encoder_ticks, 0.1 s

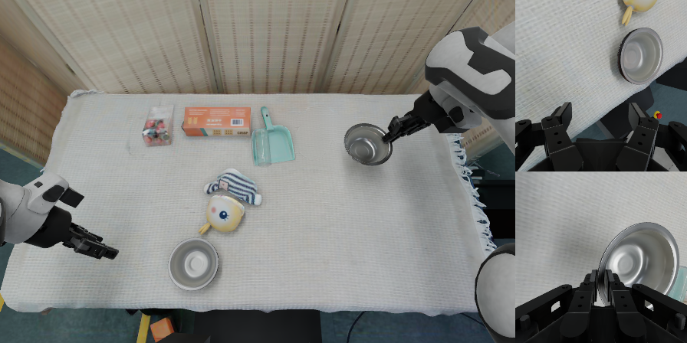R joints -8 36 -7 -86 23 107 93, 654 -327 162, -13 36 -93, -29 88 38, 10. L joints 15 -15 15 -150 -12 116 14, 315 366 187, -16 -37 -91, -37 -83 41, 65. Camera 266 12 788, 39 3 -92, 6 -100 -1
1963,2454,1972,1071,2312,3268,3111,10,2214,1880,2213,345,1909,3365,2213,65

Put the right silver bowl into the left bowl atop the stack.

2004,2354,1982,904,2320,3347,3129,0,2241,1911,2247,391,1941,3333,2257,85
